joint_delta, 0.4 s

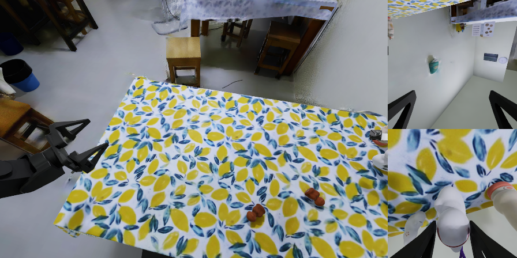R joints -46 64 76 -47 -13 48 22, 450 -655 104, 3 -31 -95, 88 -44 17, 44. L joints 54 -72 -116 97 -123 -1 -53, 449 300 234, 70 -72 -4, 72 69 4, 99. Torso joints 20. Base. Camera 219 24 646, 52 1 -86, 1 -100 0

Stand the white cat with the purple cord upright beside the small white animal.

R501500507519521479475456 L500500500500500500500501 B500500500
